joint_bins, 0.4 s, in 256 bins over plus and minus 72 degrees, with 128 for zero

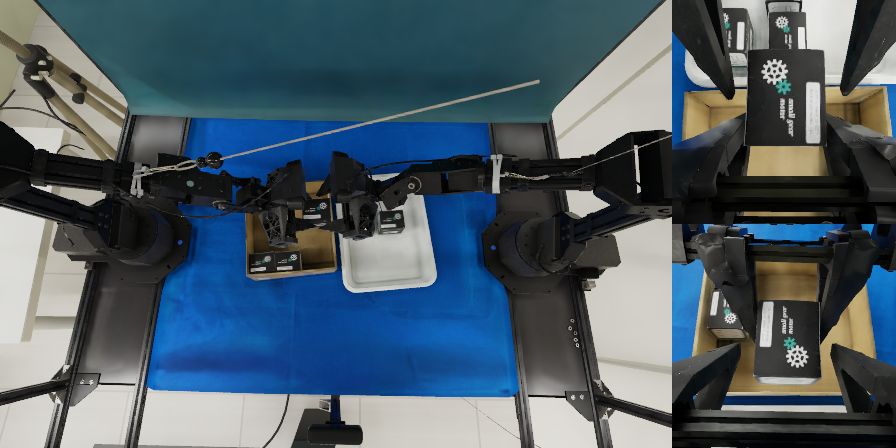R joints -10 3 25 -141 -19 132, 44 27 175, -8 75 -65, 99 10 0, 69. L joints 6 -8 41 -4 15 4, 42 57 148, 7 -67 -74, -99 -11 1, 47. Camera -172 -2 802, 28 1 -96, 3 -100 0

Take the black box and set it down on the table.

126 119 132 121 123 134 255 126 122 134 121 128 137 160
